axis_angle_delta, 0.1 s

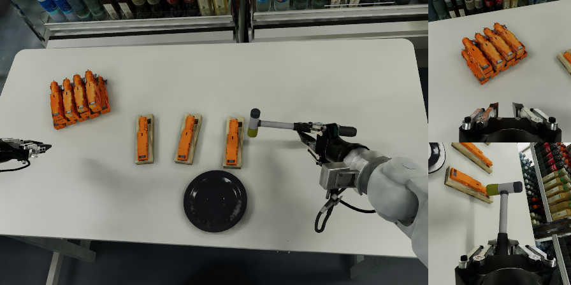R 552 -276 99, 68 46 -57, 67 -8 74, 20. L 516 350 92, 51 -14 -85, -26 -97 0, 26. Camera 154 -205 872, 42 15 -90, 6 -99 -13

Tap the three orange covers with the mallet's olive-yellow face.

right position: 0.3 -3.9 0.9; rotation: 0.23 0.89 -0.39 15.3; gripper: 0.4
left position: 0.0 0.0 0.0; rotation: 0.68 -0.72 0.10 0.1; gripper: 2.6
